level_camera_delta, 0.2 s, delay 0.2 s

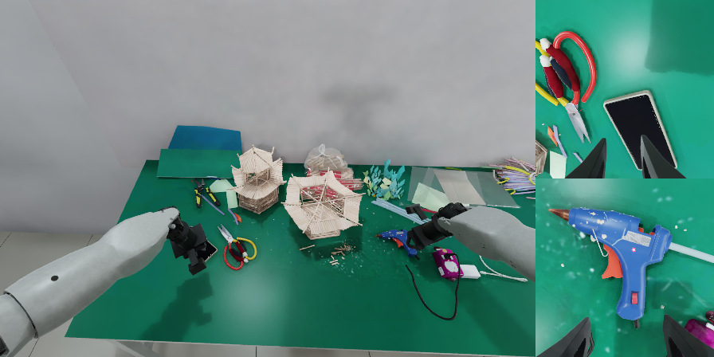R 519 829 478, -8 98 20, 93 0 37, 58. L -224 787 422, 17 97 15, -87 22 -44, 27. Base. Camera 909, 0 73 69, 100 0 0

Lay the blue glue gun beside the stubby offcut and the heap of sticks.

R516506503496501499501 L500500500500500500501 B500500500
